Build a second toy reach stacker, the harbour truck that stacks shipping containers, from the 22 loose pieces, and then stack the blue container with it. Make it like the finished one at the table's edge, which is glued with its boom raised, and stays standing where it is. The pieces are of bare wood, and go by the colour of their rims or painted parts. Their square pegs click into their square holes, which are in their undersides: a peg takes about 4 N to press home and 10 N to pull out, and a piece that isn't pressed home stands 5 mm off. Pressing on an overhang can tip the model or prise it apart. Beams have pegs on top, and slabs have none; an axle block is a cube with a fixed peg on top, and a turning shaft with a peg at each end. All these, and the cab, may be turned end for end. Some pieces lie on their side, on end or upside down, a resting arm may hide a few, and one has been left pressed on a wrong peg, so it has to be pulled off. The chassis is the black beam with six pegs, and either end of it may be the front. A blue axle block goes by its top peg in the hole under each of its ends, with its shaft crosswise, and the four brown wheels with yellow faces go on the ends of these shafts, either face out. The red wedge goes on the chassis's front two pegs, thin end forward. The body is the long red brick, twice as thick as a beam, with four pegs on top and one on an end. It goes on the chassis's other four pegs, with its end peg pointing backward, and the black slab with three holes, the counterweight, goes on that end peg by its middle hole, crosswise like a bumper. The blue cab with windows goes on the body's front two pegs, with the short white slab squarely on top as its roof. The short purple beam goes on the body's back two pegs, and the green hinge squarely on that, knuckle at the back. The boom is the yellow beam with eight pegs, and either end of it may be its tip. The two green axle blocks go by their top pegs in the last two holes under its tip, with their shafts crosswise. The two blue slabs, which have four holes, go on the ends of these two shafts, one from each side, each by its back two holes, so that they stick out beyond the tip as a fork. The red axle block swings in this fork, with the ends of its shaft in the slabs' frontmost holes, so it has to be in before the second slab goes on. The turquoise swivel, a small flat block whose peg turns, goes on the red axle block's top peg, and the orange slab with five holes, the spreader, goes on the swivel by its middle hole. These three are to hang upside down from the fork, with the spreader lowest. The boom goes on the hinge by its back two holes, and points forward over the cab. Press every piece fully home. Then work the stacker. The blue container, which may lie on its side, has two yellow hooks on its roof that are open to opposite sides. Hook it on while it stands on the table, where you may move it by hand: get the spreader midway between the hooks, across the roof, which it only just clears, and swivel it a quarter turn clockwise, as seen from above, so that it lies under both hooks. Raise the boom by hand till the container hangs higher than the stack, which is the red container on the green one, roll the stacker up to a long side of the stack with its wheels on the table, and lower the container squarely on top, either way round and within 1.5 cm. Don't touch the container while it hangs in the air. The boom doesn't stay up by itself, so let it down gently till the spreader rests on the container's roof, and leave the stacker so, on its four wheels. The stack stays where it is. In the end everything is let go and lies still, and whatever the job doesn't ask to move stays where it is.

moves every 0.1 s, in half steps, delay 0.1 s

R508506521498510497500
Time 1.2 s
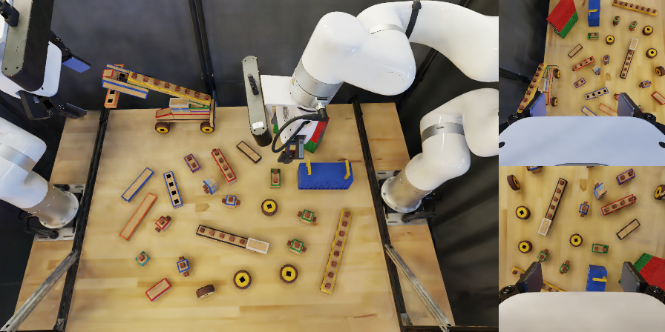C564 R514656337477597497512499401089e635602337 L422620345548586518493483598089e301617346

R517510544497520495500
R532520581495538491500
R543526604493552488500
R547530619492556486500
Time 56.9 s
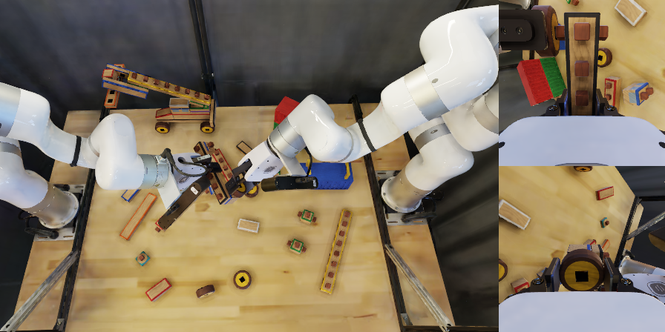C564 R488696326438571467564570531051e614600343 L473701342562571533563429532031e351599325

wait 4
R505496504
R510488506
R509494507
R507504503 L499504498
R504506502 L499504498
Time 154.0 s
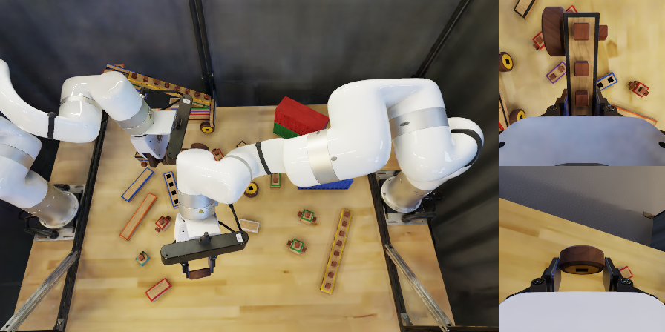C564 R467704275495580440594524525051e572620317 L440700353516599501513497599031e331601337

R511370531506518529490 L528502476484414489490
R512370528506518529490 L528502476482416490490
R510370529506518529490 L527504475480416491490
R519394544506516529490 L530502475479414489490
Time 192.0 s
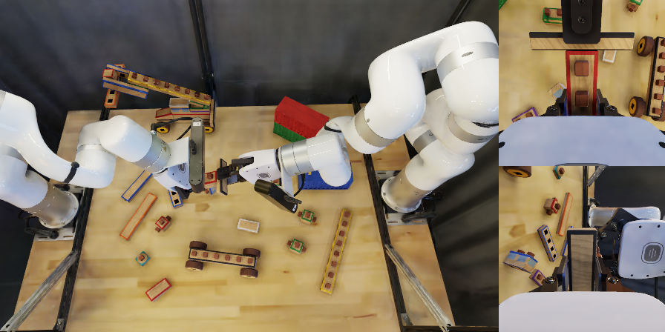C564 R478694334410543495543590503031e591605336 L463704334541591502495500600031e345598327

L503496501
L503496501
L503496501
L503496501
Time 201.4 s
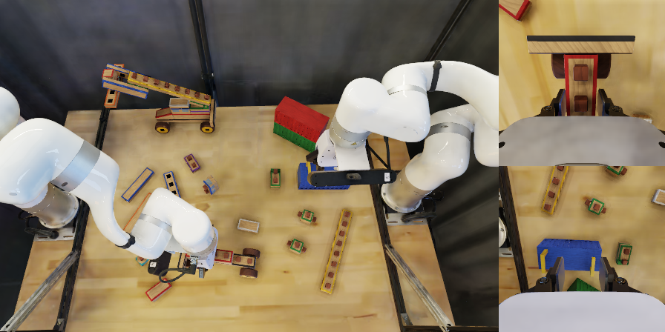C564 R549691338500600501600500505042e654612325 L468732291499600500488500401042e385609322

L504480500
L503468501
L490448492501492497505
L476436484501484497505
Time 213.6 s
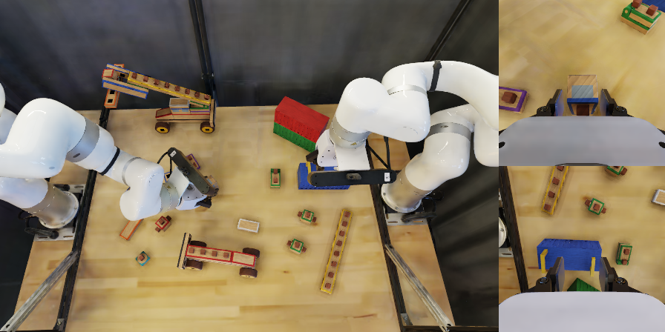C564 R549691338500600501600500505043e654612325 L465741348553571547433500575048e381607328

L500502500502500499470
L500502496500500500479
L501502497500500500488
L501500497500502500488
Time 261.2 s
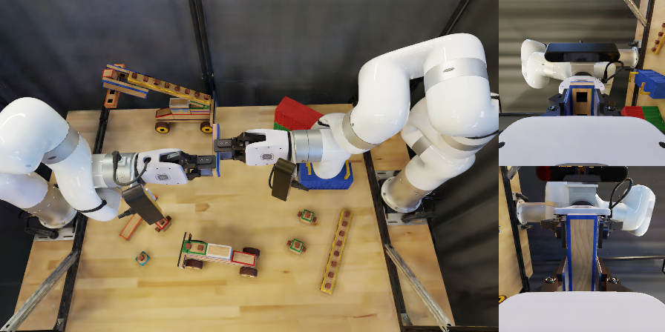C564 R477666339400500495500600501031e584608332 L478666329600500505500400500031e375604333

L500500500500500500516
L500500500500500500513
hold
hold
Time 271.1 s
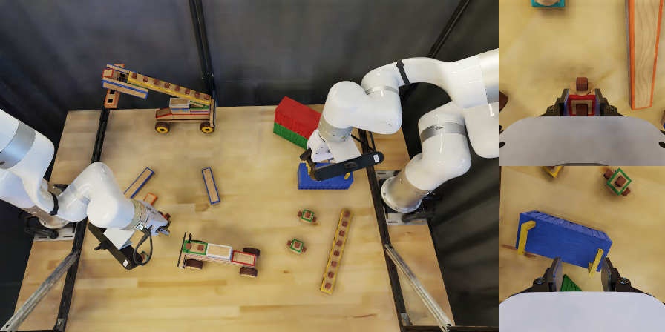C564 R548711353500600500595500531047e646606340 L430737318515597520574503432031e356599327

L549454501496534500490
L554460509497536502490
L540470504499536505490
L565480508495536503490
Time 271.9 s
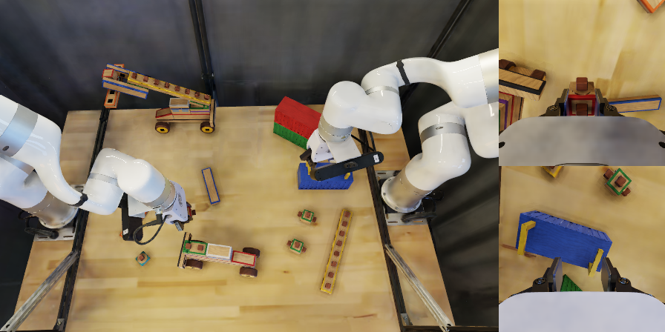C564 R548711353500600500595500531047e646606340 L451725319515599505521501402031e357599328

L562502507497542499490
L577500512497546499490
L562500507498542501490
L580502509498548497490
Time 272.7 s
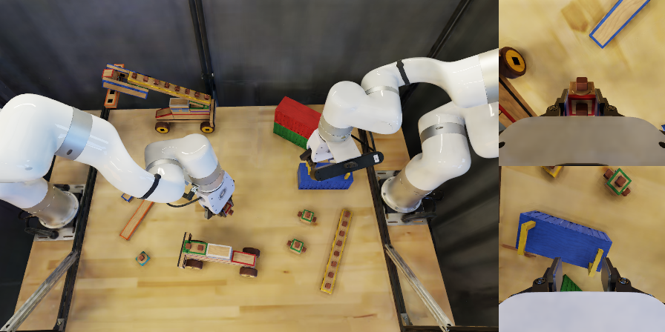C564 R548711353500600500595500531047e646606340 L482726324515598487443498418031e382608324

L571570498496556493490
L544576492495536496490
L517562490496518498490
L504546495
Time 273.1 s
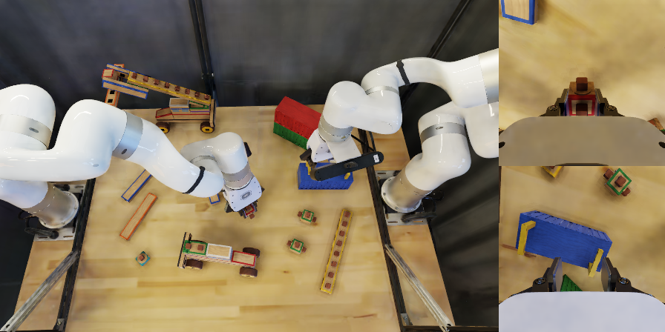C564 R548711353500600500595500531047e646606340 L496738325515597478416500445031e398618328

L499524494
L499514498
L501504502
hold
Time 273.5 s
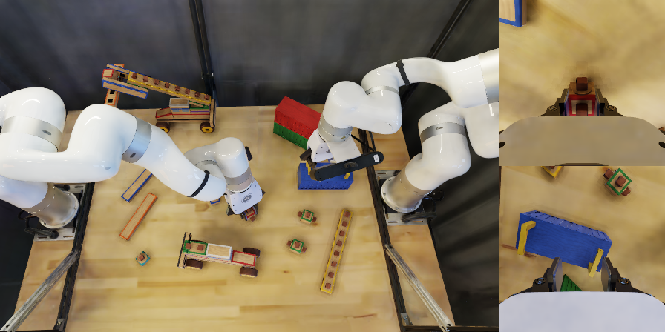C564 R548711353500600500595500531047e646606340 L496743325515596478416500446031e400621329

hold
hold
L501500497500500500517
L500500500500500500517
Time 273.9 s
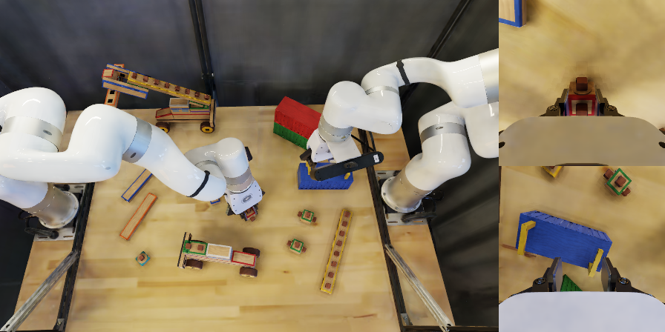C564 R548711353500600500595500531047e646606340 L496743325515596478416500446032e400621329

L500500500500500500514
L500500500500500500505
hold
hold
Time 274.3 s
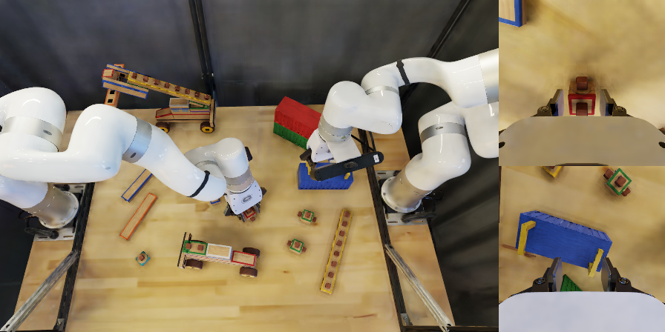C564 R548711353500600500595500531047e646606340 L496743325515596478416500446048e400621329

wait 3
L500484500
L500468500
L492434495501492502500
L480410491500482504500
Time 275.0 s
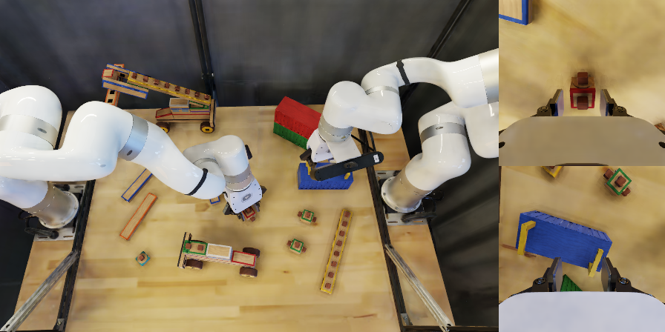C564 R548711353500600500595500531047e646606340 L495739324514597478417499444048e397618329

L465390481500468507500
L448384480500452512500
L442382476500450512500
L442382476501450509500
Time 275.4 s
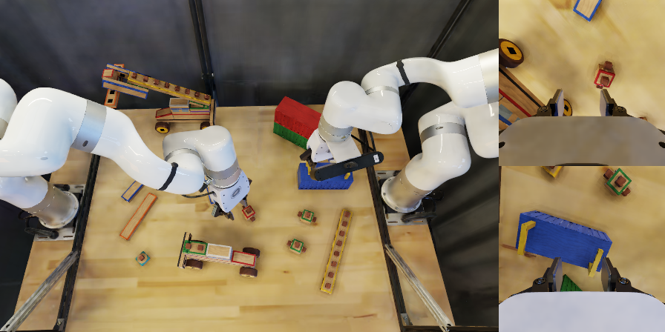C564 R548711353500600500595500531047e646606340 L487721320511598481434493425048e385609326

L430404472501448509500
L420426464501450509500
L401460459502450511500
L390482452501452509500
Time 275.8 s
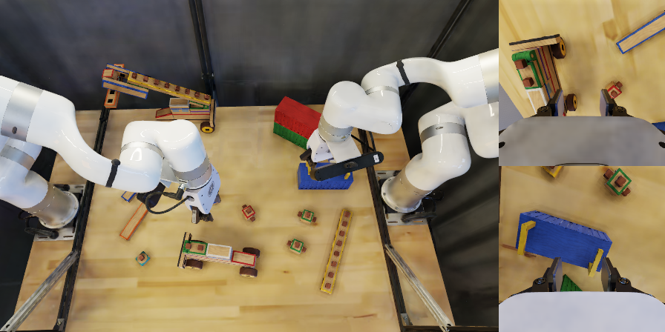C564 R548711353500600500595500531047e646606340 L470701313509599487476489403048e363601327

L382498447501452509500
L382500447502452508500
L390522449504452507500
L401542454504452507500
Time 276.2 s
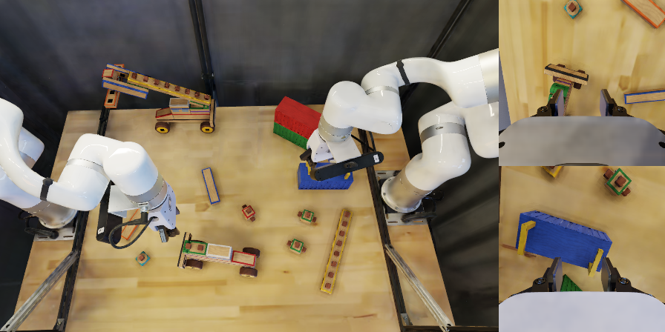C564 R548711353500600500595500531047e646606340 L446701303506599491518490402048e345598330

L408574462503452510500
L417594466505450509500
L414606469506450510500
L416606468508452509500
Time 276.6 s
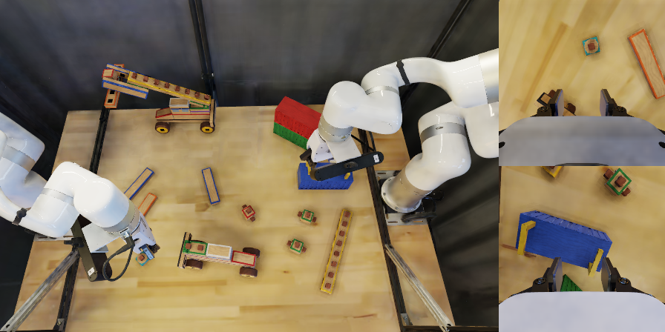C564 R548711353500600500595500531047e646606340 L429716295504600496558494418048e340599329

L433600477507464508500
L446592483504478507500
L466564494503488505500
L483540499
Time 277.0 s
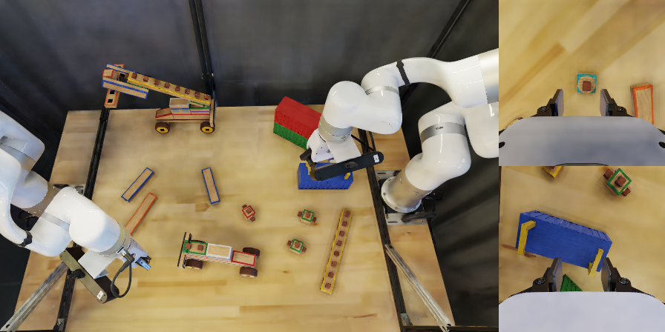C564 R548711353500600500595500531047e646606340 L418735290502600500577499436048e348598325

L497518499
L497506502
hold
hold
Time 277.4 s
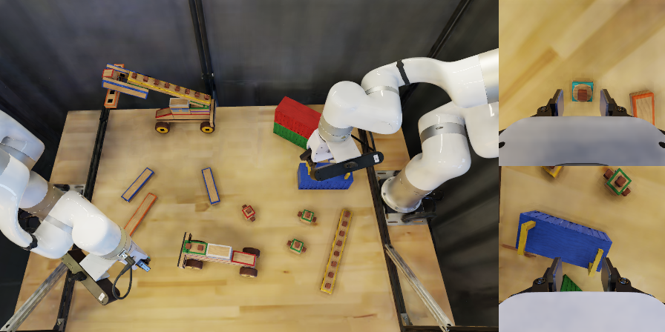C564 R548711353500600500595500531047e646606340 L416738290501600500577500436048e353599324

L500512500
L500522500
L495530503
L497532502
L496524500
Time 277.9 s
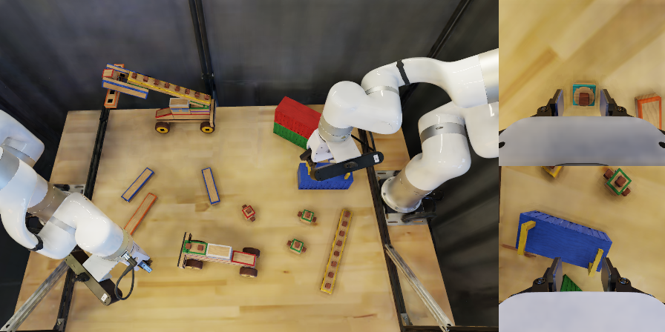C564 R548711353500600500595500531048e646606340 L417743290501600500577499436048e357599322

L496516500
L498506501500500500471
L499502503501500502471
L501500502500500500480
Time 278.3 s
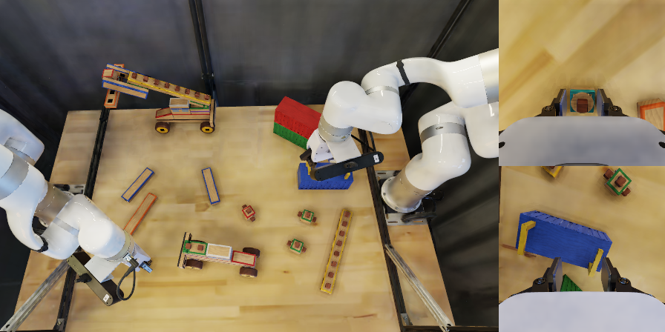C564 R548711353500600500595500531048e646606340 L416745290500600500577500436035e360600321

L502500499500500500489
L498500501500500500489
L500500500500500500489
hold
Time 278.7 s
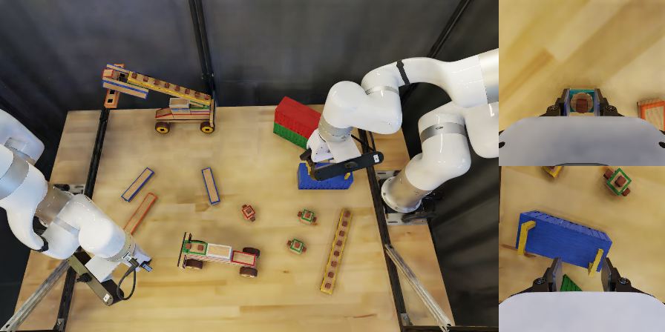C564 R548711353500600500595500531048e646606340 L416745290501600500577500436031e360600321

hold
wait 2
L500492500
L500482500
L508448502499496498490
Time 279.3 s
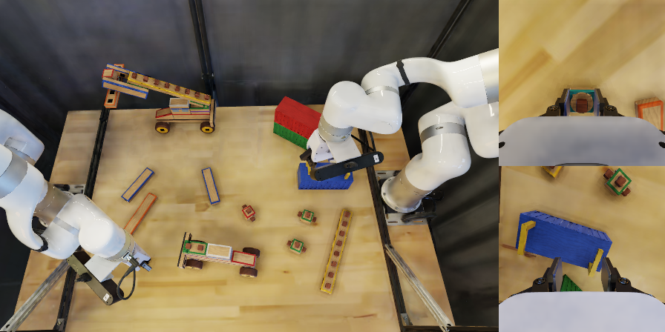C564 R548711353500600500595500531048e646606340 L416744291500600501577501436031e358600322

L512420505499492498490
L533396513498484497490
L543386521497478495490
L560396534499474494490
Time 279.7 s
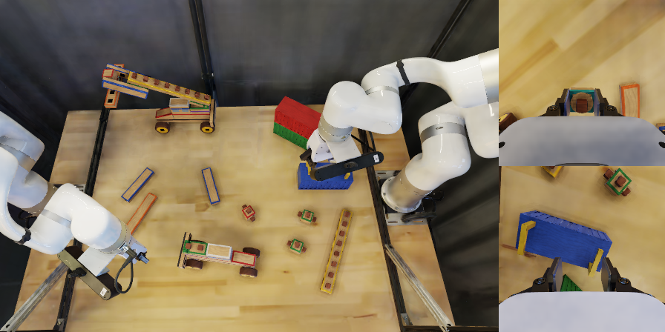C564 R548711353500600500595500531048e646606340 L418728294498600501582503443031e345598326

L566414545500472496490
L581450561498472497490
L593478575498472497490
L592498585500470500490
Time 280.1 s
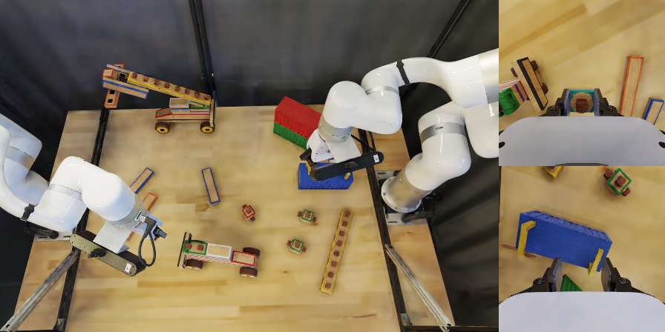C564 R548711353500600500595500531048e646606340 L433714305500600500592500461031e342599328

L594502584500470500490
L595502585500470500490
L595502585500472500490
L597502584500472500490
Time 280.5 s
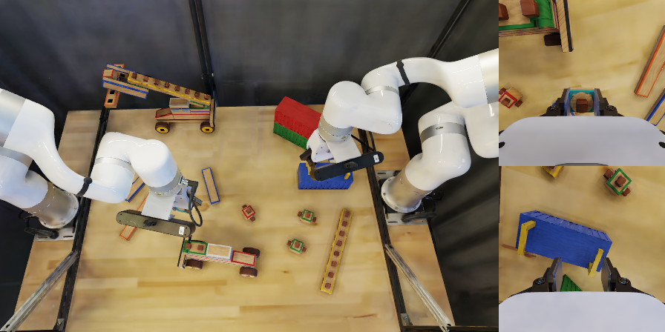C564 R548711353500600500595500531048e646606340 L452714323500600500598500482031e358599327

L598502586500472500490
L596504587500472500490
L595504585500470500490
L582530572500472500490
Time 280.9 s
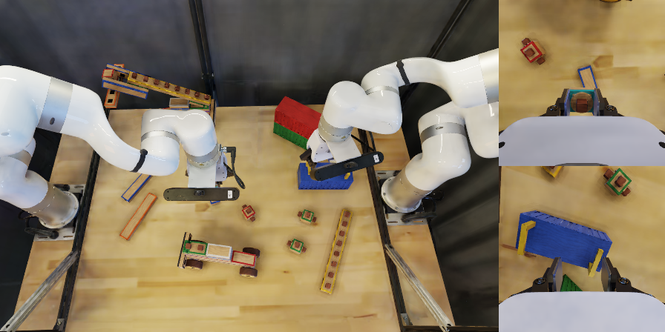C564 R548711353500600500595500531048e646606340 L472714341500600500600500503031e375604329

L572556562502474499490
L548588546501474502490
L538606536501474502490
L522606524499482503490
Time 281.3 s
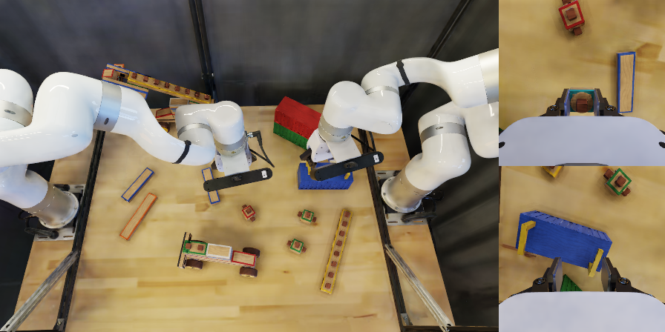C564 R548711353500600500595500531048e646606340 L486726352502600501597498524031e391613332

L512592516499490503490
L504564507
L499544498
L501524497
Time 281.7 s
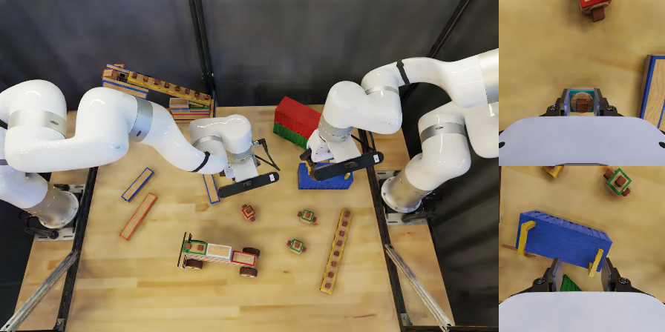C564 R548711353500600500595500531048e646606340 L489742355500600501595499530031e401621333

L499514498
L500504500
hold
hold
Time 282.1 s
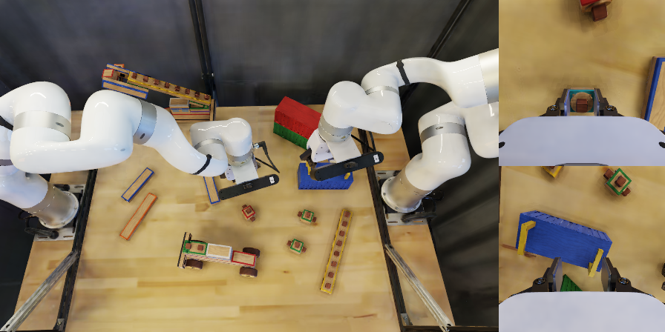C564 R548711353500600500595500531048e646606340 L489745355500600501595500530031e402623333

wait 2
L500500500500500500518
L500500500500500500518
L500500500500500500514
hold
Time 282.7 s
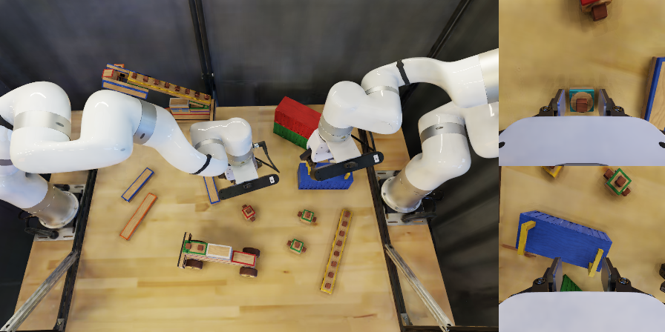C564 R548711353500600500595500531048e646606340 L489745355500600501595500530045e402623334

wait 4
L500498500
L499486498
L496472498
L466464485500510500500
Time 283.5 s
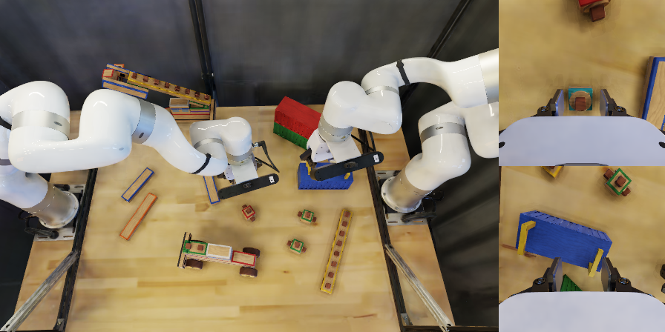C564 R548711353500600500595500531048e647606340 L488743355500600500595500531047e400621333

L435464473500518500500
L403476458500526500500
L383488451500532500500
L370494445498532501500
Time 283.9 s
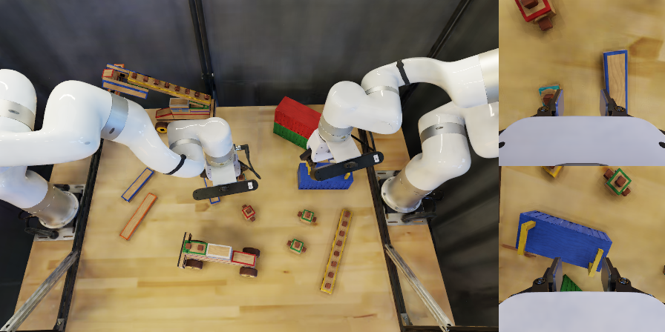C564 R548711353500600500595500531048e647606340 L474738350501600501599499515047e389612332

L371494447498532501500
L372492448499532503500
L373494447499534503500
L373492447500534500500
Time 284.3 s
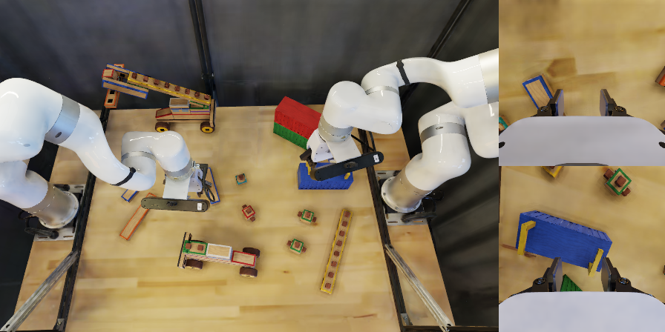C564 R548711353500600500595500531048e647606340 L447737339500600500599500490047e369602330

L372494448500532500500
L374494449500532500500
L376494452500532500500
L403508462499526498500
